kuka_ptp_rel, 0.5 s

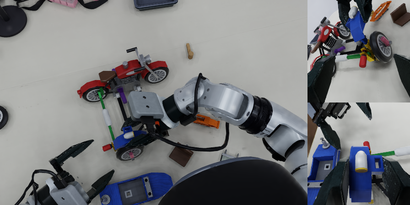R joints -47 -29 36 -15 35 55 44, 228 63 97, -9 85 -52, 98 -1 -18, 34. L joints 1 73 -36 6 -14 -57 -13, 203 130 79, 43 -88 -20, -80 -28 -53, 74. Camera 76 54 684, 33 -10 -94, -28 -96 0

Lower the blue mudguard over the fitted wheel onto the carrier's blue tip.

R: PTP_REL {A1 -1.21, A2 1.61, A3 3.57, A4 5.50, A5 -2.44, A6 -5.61, A7 3.94}
R: GRIP(22.7)
L: GRIP(74.0)
